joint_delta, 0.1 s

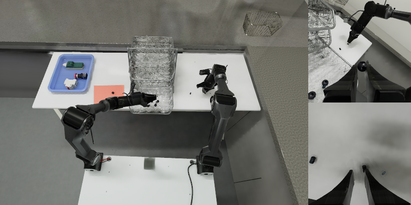R joints -8 130 -105 6 69 -25, 455 -348 36, 3 7 -100, 24 -97 -7, 16. L joints -24 100 -45 63 -56 -71, 307 -15 181, 30 -93 -20, -75 -35 56, 14. Camera -161 -27 978, 48 1 -88, 3 -100 0

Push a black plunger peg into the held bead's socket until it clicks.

R499507495471473512501 L500500500500500500486
